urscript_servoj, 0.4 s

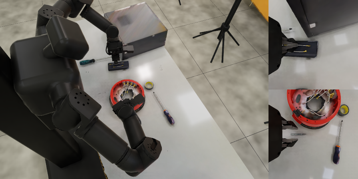R joints -53 -49 102 -121 -114 13 -66, 247 -113 67, 18 4 -98, 22 -98 0, 37. L joints -67 60 -104 -90 109 49 35, 330 350 30, 0 10 -99, -25 -96 -10, 2. Camera 81 -566 1189, 21 48 -85, 92 -39 0
servoj([-0.9220, -0.8574, 1.7833, -2.1133, -1.9977, 0.2346, -1.1606]) # right
rq_move(166) # right
servoj([-1.1706, 1.0556, -1.8165, -1.5793, 1.9106, 0.8469, 0.6105]) # left
rq_move(250) # left

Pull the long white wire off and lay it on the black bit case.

servoj([-0.8974, -0.8229, 1.8090, -2.0206, -1.9369, 0.2485, -1.0804]) # right
rq_move(198) # right
servoj([-1.1710, 1.0507, -1.8174, -1.5728, 1.9181, 0.8534, 0.6147]) # left
rq_move(218) # left
